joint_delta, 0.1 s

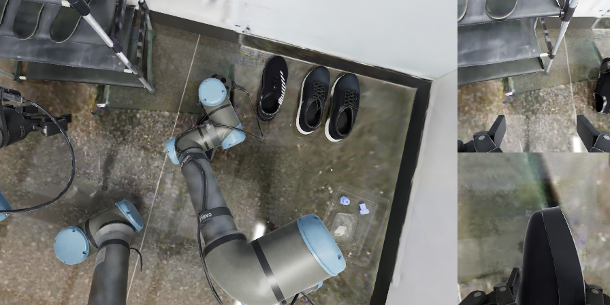R joints -49 -117 -98 -51 88 47, 575 2 70, 10 0 -100, -11 -99 -1, 64. L joints -46 -54 -110 -86 72 39, 374 359 422, 47 -2 -88, 1 -100 3, 88. Camera 336 -112 1079, 9 3 -100, 27 -96 0

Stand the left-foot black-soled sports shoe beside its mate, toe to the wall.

R500499499503500496524
